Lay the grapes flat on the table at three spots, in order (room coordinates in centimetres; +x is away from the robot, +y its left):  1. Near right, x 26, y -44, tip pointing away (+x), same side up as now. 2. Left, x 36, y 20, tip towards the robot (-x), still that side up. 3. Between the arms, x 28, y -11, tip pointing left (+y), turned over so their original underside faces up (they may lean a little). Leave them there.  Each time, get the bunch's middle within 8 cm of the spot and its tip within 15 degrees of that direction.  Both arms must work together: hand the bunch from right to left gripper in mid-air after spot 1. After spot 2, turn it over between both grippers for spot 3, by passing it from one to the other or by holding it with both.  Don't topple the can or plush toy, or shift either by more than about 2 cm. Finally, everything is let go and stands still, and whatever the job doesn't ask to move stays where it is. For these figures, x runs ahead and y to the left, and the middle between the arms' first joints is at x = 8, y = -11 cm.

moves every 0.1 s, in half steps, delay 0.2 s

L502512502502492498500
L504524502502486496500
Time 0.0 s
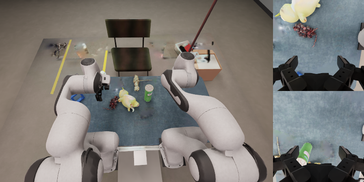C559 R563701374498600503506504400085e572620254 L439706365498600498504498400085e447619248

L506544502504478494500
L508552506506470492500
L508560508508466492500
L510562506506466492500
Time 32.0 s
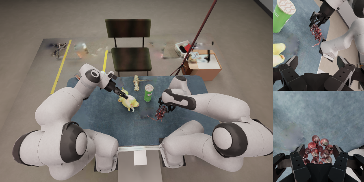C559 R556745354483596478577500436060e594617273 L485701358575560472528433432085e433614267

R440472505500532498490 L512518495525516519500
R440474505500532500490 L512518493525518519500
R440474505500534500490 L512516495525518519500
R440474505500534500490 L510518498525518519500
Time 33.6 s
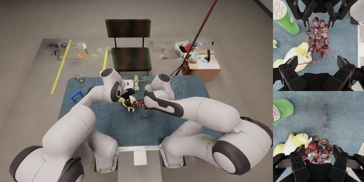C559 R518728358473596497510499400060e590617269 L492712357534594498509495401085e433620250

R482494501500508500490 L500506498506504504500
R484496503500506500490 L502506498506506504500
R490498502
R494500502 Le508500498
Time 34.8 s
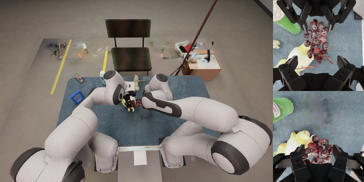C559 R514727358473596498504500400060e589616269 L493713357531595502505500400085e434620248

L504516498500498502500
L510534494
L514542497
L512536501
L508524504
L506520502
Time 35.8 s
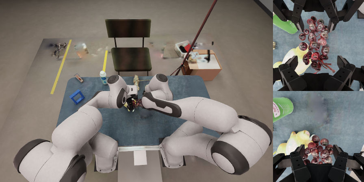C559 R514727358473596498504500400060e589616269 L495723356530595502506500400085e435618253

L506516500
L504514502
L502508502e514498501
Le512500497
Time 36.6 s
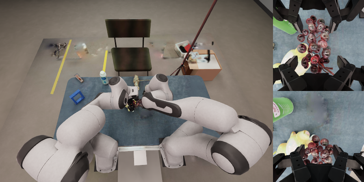C559 R514727358473596498504500400060e589616269 L497726356530595502506500400085e437617256

L498502508502500502460
L498502508502500502460
L498502506500500500460
L498502504500500500460
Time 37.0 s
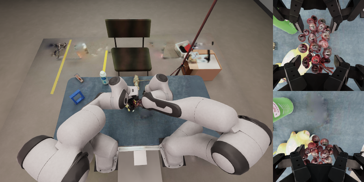C559 R514727358473596498504500400060e589616269 L496726357530595503506501400067e437617256

L498502502500500500460
L498502502500500500460
L498502502500500500460
hold
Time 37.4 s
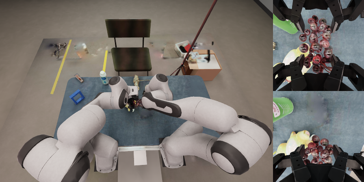C559 R514727358473596498504500400060e589616270 L496726357530595503506501400056e438616256

R500500498500500500525
R500498498500500500525
R502498498500500500525
R502496498498500500519
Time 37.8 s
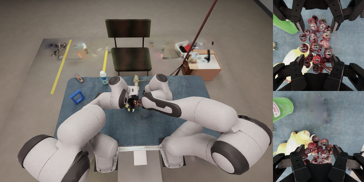C559 R514727358473596499504500400063e589616269 L496726357530595503506501400056e438616256

R508480500498500500510
R512464503
R518442503 L488500497500506502490
R522436499 L472500497500514502490
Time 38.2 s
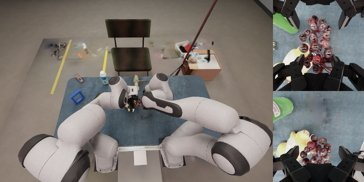C559 R514725358473596498504499400085e590617268 L496726358530595503506501400056e438616257

R514460501 L476500499498510500490
R512470501 L460500500498516498490
R512470501 L444504498500528500490
R512464503 L424506499500532500490
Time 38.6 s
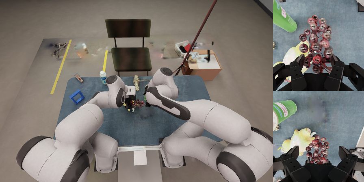C559 R517714358472596498505499400085e594621261 L492726357529596500497501400056e437616256

R512474501 L424506497500534500490
R506496500 L454504498498522500490
L452506500498522498490e508496508
L444512500500530500490e509494514
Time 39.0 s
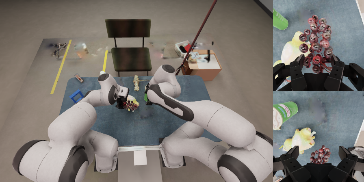C559 R519709358472596498505499400085e594622258 L478728357529596494475501403056e435617256

Re492500494 L448510500498520500490
Re492500494 L450510502500522500490
L446514500500532500490
L452514500498522500490
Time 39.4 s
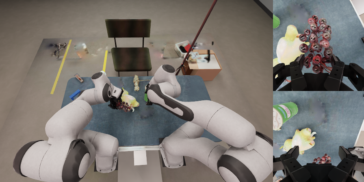C559 R519709359473596498504499400085e594622258 L467730356527596489458501409056e436616258

L450516500498522500490
L448518498500530500490
L452518500498520498490
L452522502498520500490
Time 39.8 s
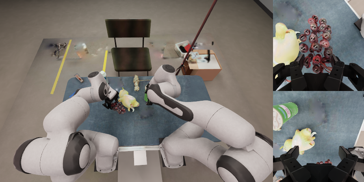C559 R519709359473596498504499400085e594622258 L457733356524596483441501420056e436615262

L450526500500530500490
L456524500498522500490
L454526502500522500490
L454532500500532500490
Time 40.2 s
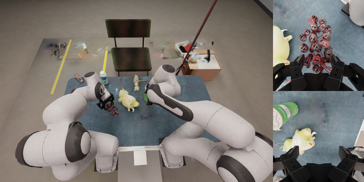C559 R519709358473596498504499400085e594622258 L447738356521595478427501431056e436613269

L460532498500520500490
L462536502500520500490
L460540500500532500490
L466538498498522500490
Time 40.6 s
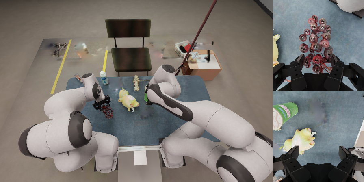C559 R519709359473596498504499400085e594622258 L438744356517595475416501446056e436612277

L470544503500520500490
L474548503502530500490
L474544499500522500490
L482550501498520500490
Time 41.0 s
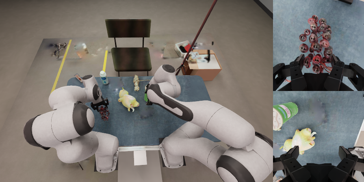C559 R519709359473596498504499400085e593622258 L431752356512595472407501464056e437612286

L488546503500526498490
L488548501500520500490
L492542502500514500490
L498530502500512500490
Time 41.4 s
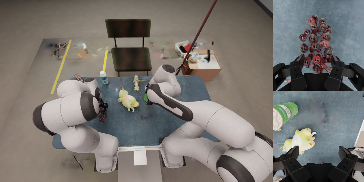C559 R519709359473596498504499400085e593622258 L427763355507595470402501481056e439613298

L498530502500510500490
L498526502500508500490
L500520502
L500510502
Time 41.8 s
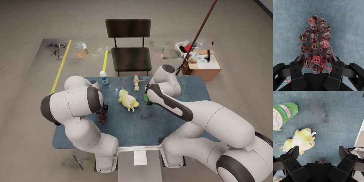C559 R519709359473596498504499400085e593622258 L426769355503595469401500490056e441615306

L502510500500502498490
L500512502
L500518500500502500490
L500518502
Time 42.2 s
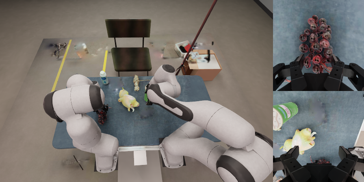C559 R519709359473596498504499400085e593622258 L426771355503595469400501491056e442616310

L502512502
L500506502
Re492500494
Re492500494
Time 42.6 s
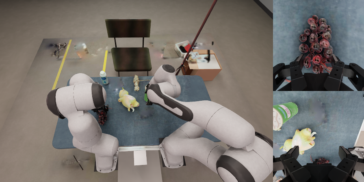C559 R519709359473596498504499400085e593622258 L426774355503595469400501492056e442617313

hold
hold
hold
hold
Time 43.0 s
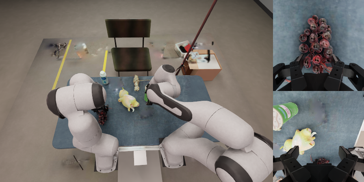C559 R519709359473596498504499400085e592622257 L426774355503595469400501492056e442617313

hold
L500502500500502500529
L500502500500502500529
L500502500500500500529
L500500500500500500521
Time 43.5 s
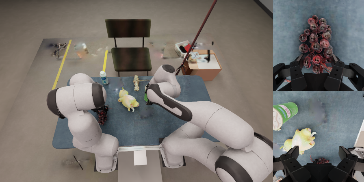C559 R519709359473596498504499400085e592622257 L426774355503595469400501493060e442617313

L500498500500500500512
hold
hold
hold
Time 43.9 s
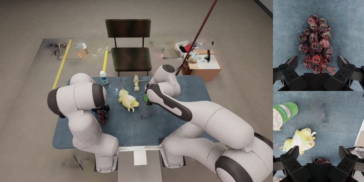C559 R519709359473596498504499400085e592622257 L426775356503595469400501493085e443617313

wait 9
L500502500500500500460
L500504502500500500460
L500504502500500500460
L500504502500500500460
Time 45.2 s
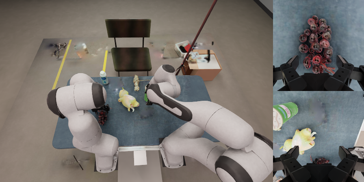C559 R519709359473596498504499400085e592622257 L426774355503595469400501493077e443617313

L502502502500500500460
L502502502500500500460
L502502502500500500460
L502502502500500500460
